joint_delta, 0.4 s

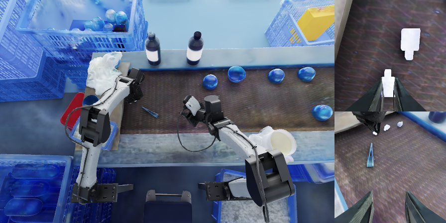R joints 16 92 45 4 -30 -24, 364 -117 135, 48 66 -58, 81 -59 0, 41. L joints -20 145 119 -56 -9 -41, 496 158 15, 19 10 -98, 36 -93 -3, 16. Camera 48 -44 918, 37 1 -93, -1 -100 -2

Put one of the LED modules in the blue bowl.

R500500500500500500501 L514410554365509529484
